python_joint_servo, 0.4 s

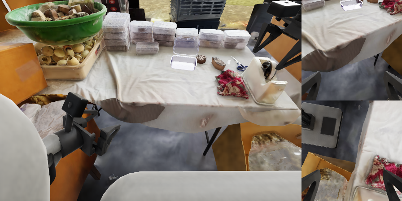R joints -73 82 -54 -104 30 1 -88, 439 -264 240, -7 44 -89, 98 17 1, 89. L joints -73 107 -118 -133 46 -27 -2, 318 195 114, 77 -52 -37, -57 -82 -2, 89. Torso joints 520. Base. Camera 62 60 455, 70 1 -71, 0 -100 -1
right.servo_j([-1.277, 1.439, -0.942, -1.810, 0.522, 0.017, -1.544])
right.gripper.move(0.089)
left.servo_j([-1.282, 1.867, -2.051, -2.315, 0.798, -0.472, -0.041])
left.gripper.move(0.089)
torso.move(0.520)
base.move(0.000, 0.000, 0.000)

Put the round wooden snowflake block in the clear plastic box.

base.move(0.019, 0.000, 0.002)
